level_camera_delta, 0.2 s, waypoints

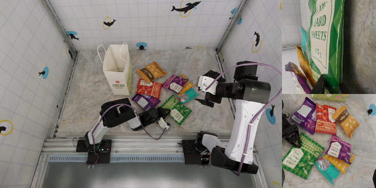R 240 594 355, -52 69 50, 26 -42 87, 96. L 144 921 384, 81 37 47, -32 93 -18, 11. Camera 943, -3 87 49, 100 3 0

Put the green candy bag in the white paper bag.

R500500500500500500500 L500492500501499497489
